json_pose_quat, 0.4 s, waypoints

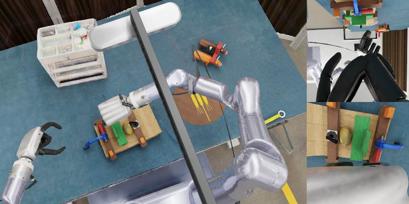R 372 68 122, 0 5 -100, -21 98 5, 20, tips -12 98 109, -31 112 140, -31 74 86, -43 74 67, -58 71 57. L 338 254 194, -5 -94 -34, 100 -7 3, 62, tips 25 86 129, 45 134 145, 34 77 77, 47 83 63, 62 81 51. Camera -24 59 1262, 33 -12 -94, -35 -94 0
{"right": {"position": [0.372, 0.068, 0.122], "rotation": [0.005, -0.106, 0.994, 0.027], "gripper": 0.020, "thumb": [-0.012, 0.098, 0.109], "index": [-0.031, 0.112, 0.140], "middle": [-0.031, 0.074, 0.086], "ring": [-0.043, 0.074, 0.067], "little": [-0.058, 0.071, 0.057]}, "left": {"position": [0.338, 0.254, 0.194], "rotation": [0.402, 0.603, 0.552, -0.411], "gripper": 0.062, "thumb": [0.025, 0.086, 0.129], "index": [0.045, 0.134, 0.145], "middle": [0.034, 0.077, 0.077], "ring": [0.047, 0.083, 0.063], "little": [0.062, 0.081, 0.051]}}

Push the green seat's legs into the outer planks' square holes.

{"right": {"position": [0.375, 0.083, 0.093], "rotation": [0.045, -0.111, 0.992, 0.034], "gripper": 0.025}, "left": {"rotation": [0.402, 0.604, 0.552, -0.411], "gripper": 0.067}}
